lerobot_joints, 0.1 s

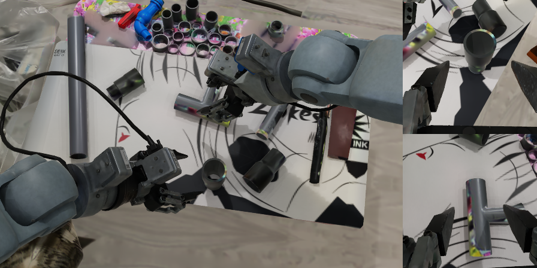R joints -133 -56 72 92 98 -18 -10, 567 -58 76, 31 49 -82, 83 -56 -2, 56. L joints 131 45 -71 -111 -78 7 17, 424 0 109, 14 -70 -70, -98 -18 -1, 66. Camera 171 41 1043, 32 -7 -94, -22 -97 0
{"right_j1.pos": -132.7, "right_j2.pos": -55.7, "right_j3.pos": 72.3, "right_j4.pos": 92.3, "right_j5.pos": 98.3, "right_j6.pos": -18.2, "right_j7.pos": -10.3, "right_grip.pos": 56, "left_j1.pos": 130.6, "left_j2.pos": 44.6, "left_j3.pos": -71.5, "left_j4.pos": -110.7, "left_j5.pos": -78.2, "left_j6.pos": 6.9, "left_j7.pos": 17.1, "left_grip.pos": 65}

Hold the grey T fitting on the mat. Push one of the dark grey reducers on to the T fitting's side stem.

{"right_j1.pos": -133.6, "right_j2.pos": -56.5, "right_j3.pos": 72.5, "right_j4.pos": 91.2, "right_j5.pos": 98.2, "right_j6.pos": -17.8, "right_j7.pos": -10.6, "right_grip.pos": 54, "left_j1.pos": 131.6, "left_j2.pos": 45.5, "left_j3.pos": -71.7, "left_j4.pos": -110.0, "left_j5.pos": -78.1, "left_j6.pos": 6.3, "left_j7.pos": 16.9, "left_grip.pos": 65}
